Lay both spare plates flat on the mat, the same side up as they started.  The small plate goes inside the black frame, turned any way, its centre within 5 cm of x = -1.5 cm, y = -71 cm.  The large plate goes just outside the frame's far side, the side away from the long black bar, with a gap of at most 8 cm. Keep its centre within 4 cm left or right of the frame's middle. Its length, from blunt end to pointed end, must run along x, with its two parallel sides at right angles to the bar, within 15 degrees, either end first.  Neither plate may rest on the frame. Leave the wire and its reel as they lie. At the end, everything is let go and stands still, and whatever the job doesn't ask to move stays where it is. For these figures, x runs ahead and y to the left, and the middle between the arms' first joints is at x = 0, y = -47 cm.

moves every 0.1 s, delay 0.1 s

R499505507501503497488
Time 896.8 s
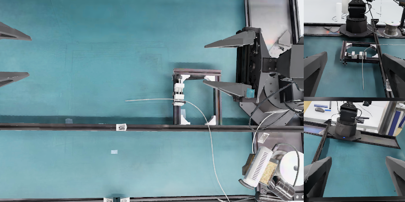C577 R544627290400503500500479598065 L459626291600505503503499400064

R498511515501506494488
R499519528502510489493
R499525537504513485500
R504531547506516481500
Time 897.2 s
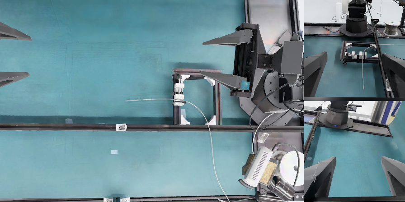C577 R544633297401513509506476597054 L459626291600505503503499400064

R507531552507517479500
R514531554507517477500
R519531554507516475500
R526529552506515474500
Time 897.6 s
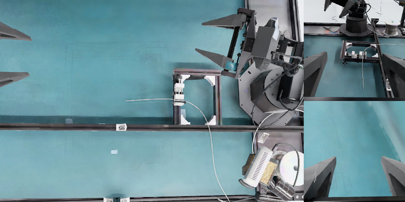C577 R548647315413538532518464592054 L459626291600505503503499400064

R531529550505514474500
R537528547503512474500
R542527544501511473500
R549527540498510473500
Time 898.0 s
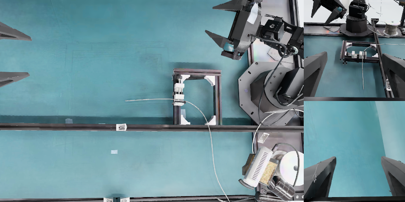C577 R561660333437562548517451586054 L459626291600505503503499400064

R553525536497508472500
R558524529494506472500
R561522524492503473500
R565520516489501475500
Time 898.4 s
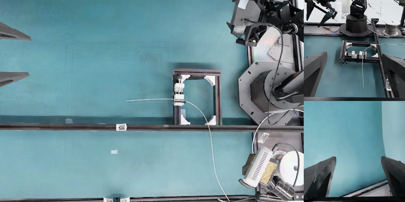C577 R582671345469582549505451587054 L459626291600505503503499400064

R567518511486500477500
R568516503484496480500
R568515498482494482500
R568515490481492487500
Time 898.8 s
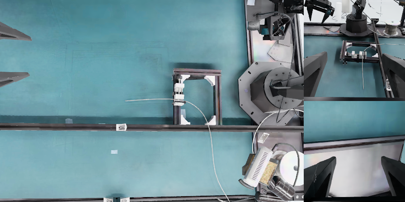C577 R607679347495595532488467594054 L459626291600505503503499400064

R567515485480490491500
R558516484483489496500
R550517483485489499500
R535515487490492501500
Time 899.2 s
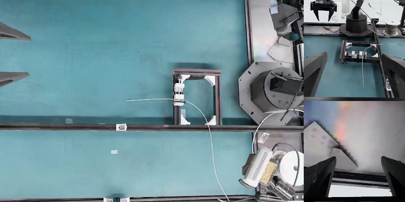C577 R631686342504600509472492596054 L459626291600505503503499400064

R525512491494494501500
R516508497498495501500
R511507498499496501500
R506503500
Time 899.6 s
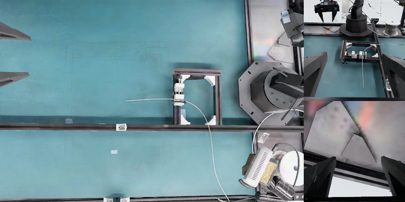C577 R639690338502600501464500593054 L459626291600505503503499400064

R503500501
R500498501
R500498502
R499498502
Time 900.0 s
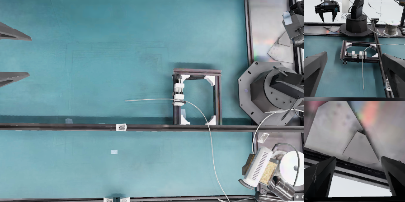C577 R641691338502600501464500593054 L459626291600505503503499400064

R500498502
R500498501
hold
hold
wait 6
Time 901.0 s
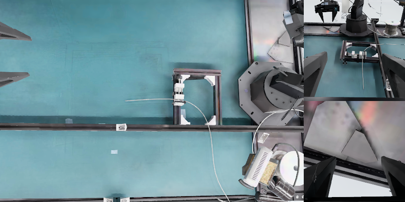C577 R641691338502600501463499593054 L459626291600505503503499400064

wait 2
R499507500
R499514500500501500500
R498520499
R496522497
R496520495498502500500
